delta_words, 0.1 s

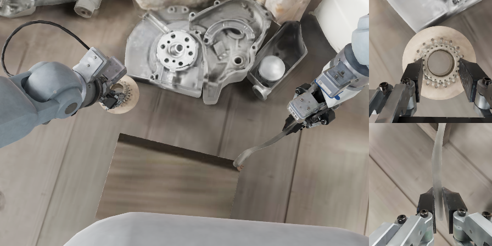R 217 1016 280, -37 89 -27, -59 0 81, 10. L -154 1085 395, 24 91 33, 72 6 -69, 38. Camera 1186, 0 96 28, 100 0 0

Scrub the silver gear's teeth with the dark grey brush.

R left 29 away 12 tipnear 1 cw 9 tipleft 1 close 10 L right 1 up 8 away 1 tipaway 1 tipleft 1 close 18
